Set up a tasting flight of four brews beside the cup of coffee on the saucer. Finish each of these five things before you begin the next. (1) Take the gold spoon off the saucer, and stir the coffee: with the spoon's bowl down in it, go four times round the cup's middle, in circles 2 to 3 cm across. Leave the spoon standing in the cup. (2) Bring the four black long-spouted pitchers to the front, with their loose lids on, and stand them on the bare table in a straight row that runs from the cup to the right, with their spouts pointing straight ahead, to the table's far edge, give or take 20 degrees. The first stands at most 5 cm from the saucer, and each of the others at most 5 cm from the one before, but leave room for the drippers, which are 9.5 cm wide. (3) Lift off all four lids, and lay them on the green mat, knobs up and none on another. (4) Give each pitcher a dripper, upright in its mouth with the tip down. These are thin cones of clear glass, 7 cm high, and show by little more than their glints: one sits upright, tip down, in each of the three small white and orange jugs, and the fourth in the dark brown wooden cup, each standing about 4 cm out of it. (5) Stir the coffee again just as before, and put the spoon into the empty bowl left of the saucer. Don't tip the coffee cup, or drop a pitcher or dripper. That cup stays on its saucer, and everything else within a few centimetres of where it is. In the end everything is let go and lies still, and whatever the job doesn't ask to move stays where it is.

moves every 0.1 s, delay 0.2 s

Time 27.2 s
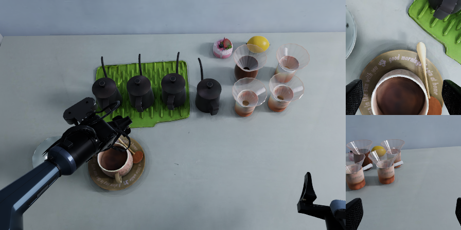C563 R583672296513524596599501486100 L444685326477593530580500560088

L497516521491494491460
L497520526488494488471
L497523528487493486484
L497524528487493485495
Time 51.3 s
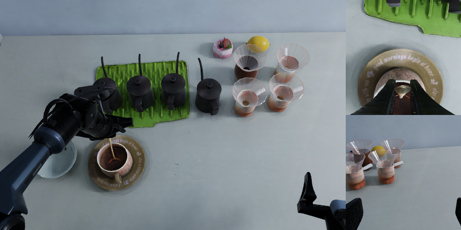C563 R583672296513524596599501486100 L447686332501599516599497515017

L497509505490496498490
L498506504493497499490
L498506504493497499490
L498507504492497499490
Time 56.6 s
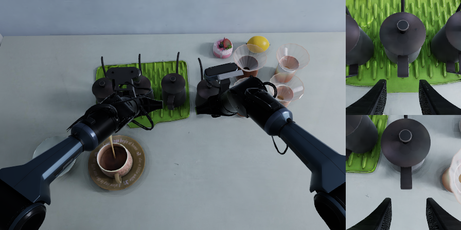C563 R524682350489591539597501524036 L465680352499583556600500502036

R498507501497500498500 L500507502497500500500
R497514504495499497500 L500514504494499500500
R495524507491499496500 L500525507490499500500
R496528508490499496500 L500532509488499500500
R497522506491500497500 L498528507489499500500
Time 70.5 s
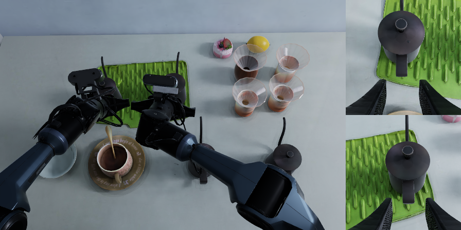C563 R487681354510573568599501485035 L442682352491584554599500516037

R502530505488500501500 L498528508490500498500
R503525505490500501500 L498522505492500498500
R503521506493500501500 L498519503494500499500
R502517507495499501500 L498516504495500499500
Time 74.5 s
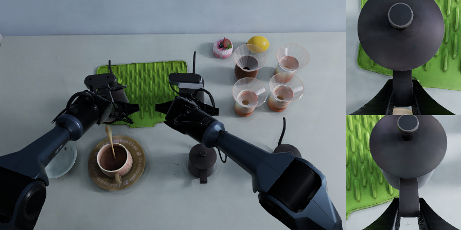C563 R506687352509585553599497489017 L450694348495592540599500511018

R528477485504495503490 L531488474502504500490
R526483480504495503490 L531489473502504499490
R525486478504496503490 L530489472502504499490
R523490476504496504490 L529490472502504499490
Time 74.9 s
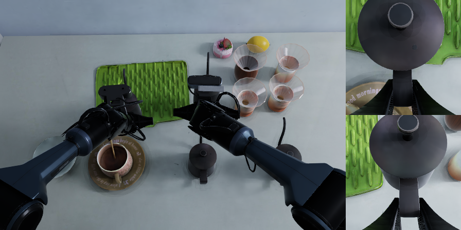C563 R517682345507585553600497493017 L460693339497592540600501506018

R521493475504497504490 L528490472502504499490
R519496474504497504490 L527491471502503499490
R516498473504498503490 L527492469502503499490
R513501472504498503490 L525494468502502500490
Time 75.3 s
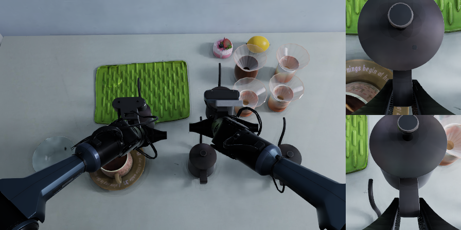C563 R527683333505585553600497495017 L470692328499592540600500501018

R510503470504498503490 L523495467502502500490
R509505469504498504490 L520497466
R508506469504498504490 L517498465
R508507469504499504490 L515500465
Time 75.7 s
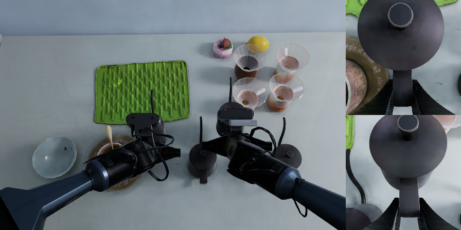C563 R533687322505585553600497496017 L478692317500591541600501498018

R508508469504499503490 L514501464
R508508470503499503490 L511508470
R507507473503499503490 L507512477
R504504480503499503490 L503512486
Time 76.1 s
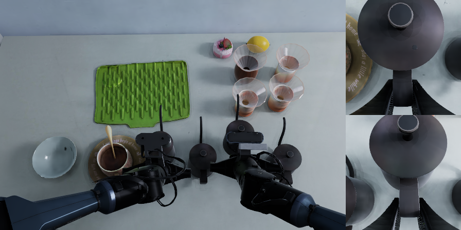C563 R536691312505584554600497495017 L483694307501591541600500497018

R502505485503499503490 L501511493
R501506488502499502490 L501508498
R501506490502499502490 L501506500
R500505492502499502490 L500505500
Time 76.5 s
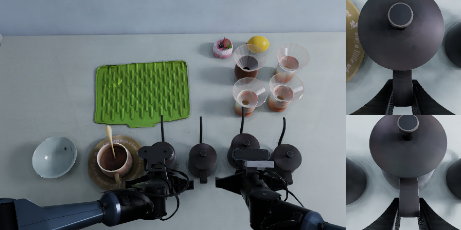C563 R539695305505583555600498495017 L484698303500591542600500499018

R499503494502498502490 L499504500
R498501496502498502490 L499503499
R497502499502499502490
R497503500502499502490
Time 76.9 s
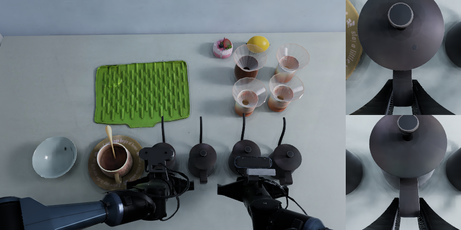C563 R539697302504583555600498496017 L484700303500591542600500499018

R497505501
R497506500
R497505500
R497502500
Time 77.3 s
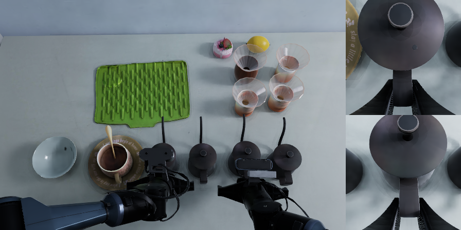C563 R539698302502583556600500496017 L484700303500591542600500499018

R497500501
R498500501
R498500501
R498500501
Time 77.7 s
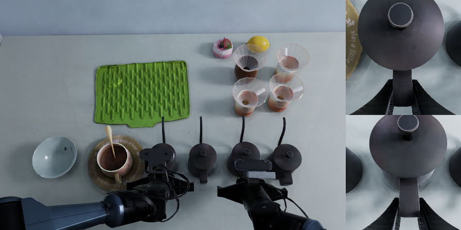C563 R539699302502583556600500496017 L484700303500590543600501498018

hold
hold
hold
hold
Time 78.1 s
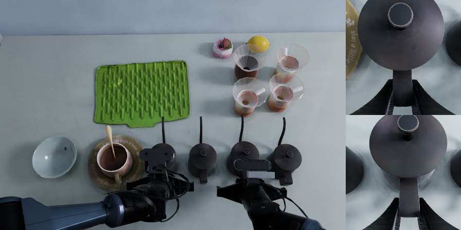C563 R539699303502582557600500497017 L484700303500590543600501498018

hold
R500500499500500500523 L500499501500500499524
R500500499500500500523 L500499500500500499524
R501500500500500500518 L500499500500500500519
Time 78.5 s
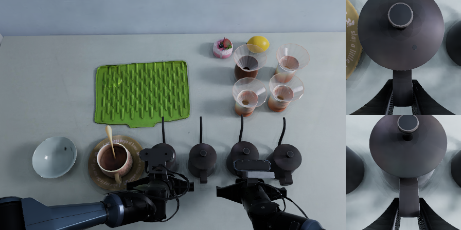C563 R538699303502582557600500497021 L484700303500590543600501498021

hold
hold
hold
hold
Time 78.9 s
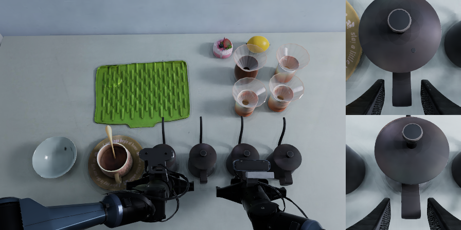C563 R538699303501582557600500498039 L484699303501590543600500498040

R501493496 L500493497
R502485492 L500485495
R503474490 L501472493499502500500
R504465489 L502463492499504500500
R507462494502499500500 L509467498500511500500
R512462499503497500500 L515475505500517501500
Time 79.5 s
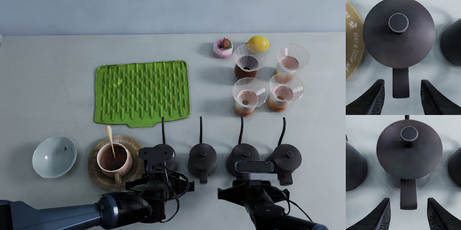C563 R539692300501582557600501497039 L485692302502590543600499497040

R521472508504496499500 L520486511500522501500
R527479514505495499500 L523491515500523501500
R532488519505495499500 L526496518500524500500
R534495519505494499500 L529499519500525500500
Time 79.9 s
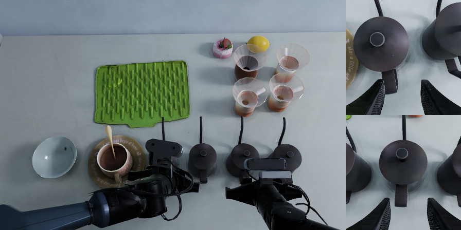C563 R546681302499579562600501501039 L491685304512590541596500472040

R531499519505493500500 L529501519500525500500
R530500520506493501500 L529501519500525500500
R528501520506493501500 L529502519500525500500
R525501519506493501500 L527503518500523499500
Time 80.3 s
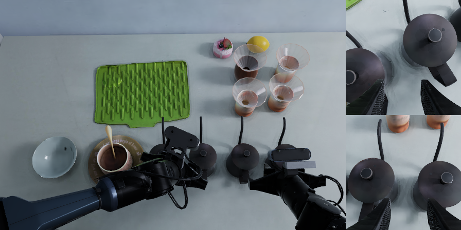C563 R557681307497576565600500505039 L499685309521591537587501450040

R516500515505494502500 L521503513500517499500
R510503515505495502500 L518503511500514499500
R506506515505496501500 L516504510500512499500
R505507515504497501500 L515504510500511499500
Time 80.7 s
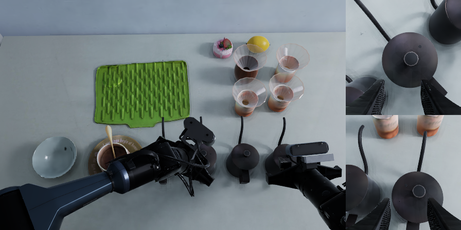C563 R565683312492574567599501511039 L505686313528591531573501432040

R504508513503498501500 L513503509500509499500
R503507511 L511503508500507499500
R501506510 L509503507500506498500
R500505510 L509503507500506498500
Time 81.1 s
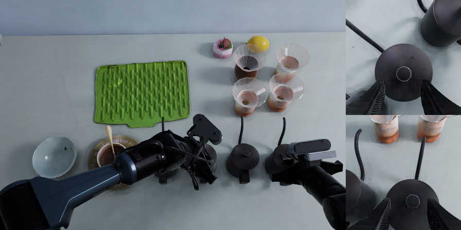C563 R566685315490572569599501514039 L509688315531591527565500424040

R500505510 L509503507500505498500
R500505510 L509503507500505499500
R501504508 L507502506501504499500
R501502506 L505502505
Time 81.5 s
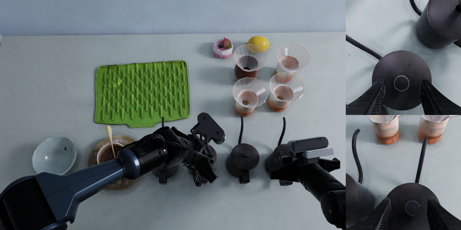C563 R566687317489572569599501515039 L511689316533591524559500419040

R501501504 L504501504
R501500504 L503501503
R502500503 L503501503
R502500503 L503501503
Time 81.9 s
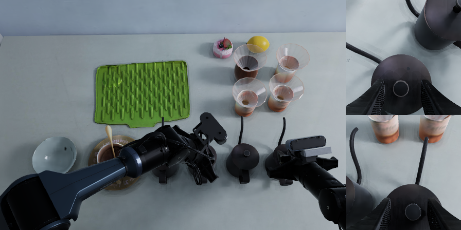C563 R566688318489572569599501515039 L511689317534591524558501418040

R501500502 L503500503
L502500502
hold
hold
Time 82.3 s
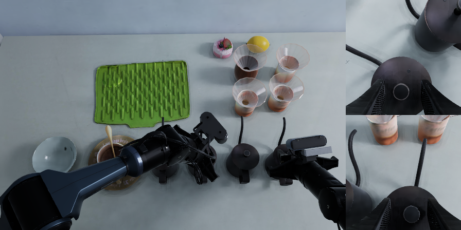C563 R566688318489571569599501514039 L512689317534591524558500419040

hold
R500500500500500500461 L500500500500500500460
R500500500500500500461 L500500500500500500460
R500500500500500500476 L500500500500500500475
